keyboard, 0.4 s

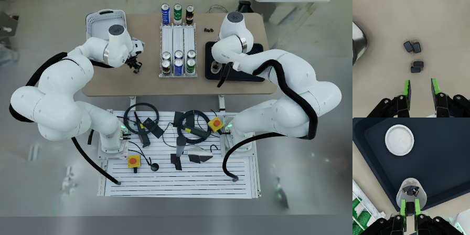R 251 1040 612, 0 100 -1, 89 0 -46, 14. L -260 1084 586, 1 100 0, 88 -1 -48, 40. Camera 1151, 0 97 24, 100 0 0

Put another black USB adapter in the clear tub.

R> f1 s6 x14 L> a2 f1 x1
